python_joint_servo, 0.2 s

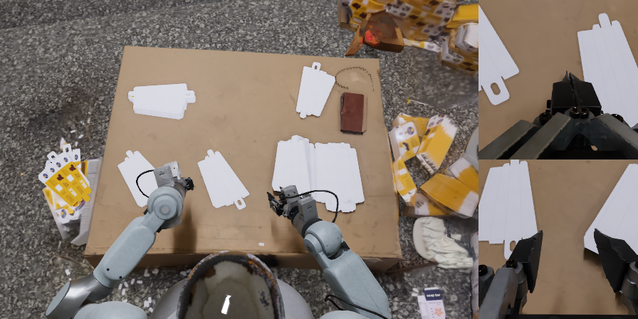R joints -70 51 10 120 43 -42 10, 433 -126 137, 64 37 -67, 42 -90 -10, 45. L joints 49 -56 -1 -117 -98 34 -76, 463 179 141, 51 -2 -86, 23 -96 16, 0. Camera 70 0 1389, 35 0 -94, 3 -100 1
right.servo_j([-1.215, 0.887, 0.168, 2.090, 0.745, -0.742, 0.181])
right.gripper.move(0.045)
left.servo_j([0.863, -0.977, -0.019, -2.042, -1.718, 0.594, -1.332])
left.gripper.move(0.000)

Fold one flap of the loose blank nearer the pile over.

right.servo_j([-1.100, 0.910, 0.042, 2.013, 0.771, -0.732, 0.221])
left.servo_j([0.783, -1.073, 0.023, -1.926, -1.740, 0.571, -1.391])
